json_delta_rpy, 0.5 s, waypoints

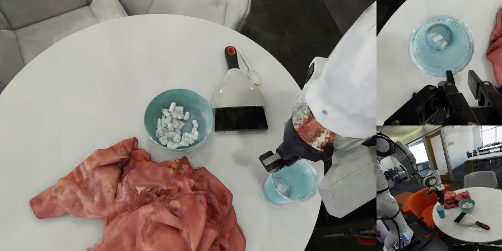R 432 2 152, -1 0 -100, 87 50 -1, 25. Camera 599 162 606, 3 -45 -89, -100 -7 0

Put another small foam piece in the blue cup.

{"arm": {"position": {"x": 169.7, "y": -118.3, "z": -12.8}, "rotation": {"roll": -5.2, "pitch": 9.6, "yaw": -12.7}, "grip": 0.21}}
